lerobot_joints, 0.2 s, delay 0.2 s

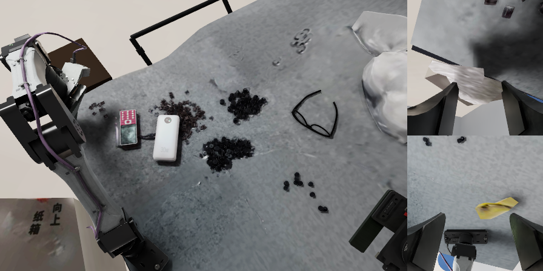R joints -11 86 111 -88 -5 -10, 274 -223 313, 46 -1 -89, 0 -100 1, 87. L joints 68 130 114 -72 3 53, 142 585 66, 6 0 -100, 26 -97 1, 56. Camera 69 -4 814, 34 26 -90, 62 -79 0
{"right_j1.pos": -11.0, "right_j2.pos": 85.8, "right_j3.pos": 110.7, "right_j4.pos": -88.0, "right_j5.pos": -4.8, "right_j6.pos": -10.1, "right_grip.pos": 100, "left_j1.pos": 68.2, "left_j2.pos": 130.4, "left_j3.pos": 113.6, "left_j4.pos": -71.6, "left_j5.pos": 3.2, "left_j6.pos": 53.2, "left_grip.pos": 64}

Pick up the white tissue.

{"right_j1.pos": -11.0, "right_j2.pos": 85.8, "right_j3.pos": 110.7, "right_j4.pos": -88.0, "right_j5.pos": -4.8, "right_j6.pos": -10.1, "right_grip.pos": 100, "left_j1.pos": 69.1, "left_j2.pos": 132.8, "left_j3.pos": 116.4, "left_j4.pos": -72.4, "left_j5.pos": 2.8, "left_j6.pos": 52.1, "left_grip.pos": 57}
